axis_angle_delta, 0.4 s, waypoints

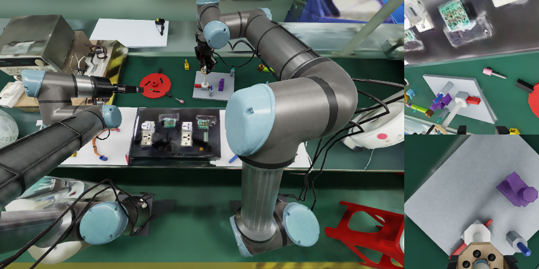R 684 -11 158, 1 1 -100, -77 -64 -1, 44. L 497 274 225, 43 -66 -62, 44 75 -49, 30. Camera 76 1 753, 38 0 -93, 1 -100 0

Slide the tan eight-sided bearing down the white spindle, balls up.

right position: 0.0 0.1 -1.0; rotation: -0.18 0.98 -0.04 0.3; gripper: 0.3
left position: 0.0 0.0 0.0; gripper: 3.1
